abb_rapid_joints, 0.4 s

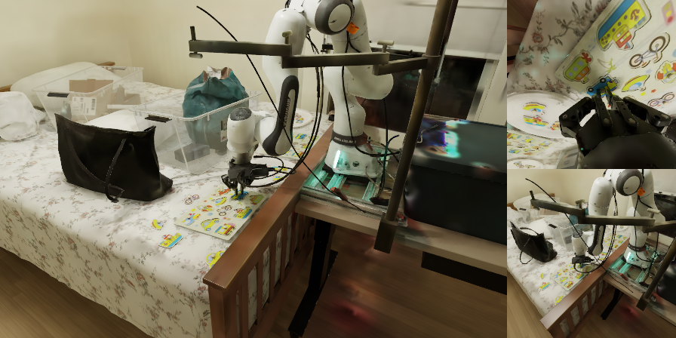R joints 74 30 -23 -145 -3 170 101, 315 294 26, 14 -16 -98, 70 71 -2, 18. Camera -228 1201 718, 41 -77 -49, -88 -47 0
MoveAbsJ [73.6,29.9,-23.0,-145.3,-3.3,170.3,101.4], vmax, fine, tool0;
g_MoveTo 18.5;

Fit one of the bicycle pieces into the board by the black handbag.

MoveAbsJ [75.6,25.3,-25.8,-146.3,-4.8,166.9,100.7], vmax, fine, tool0;
g_MoveTo 27.8;
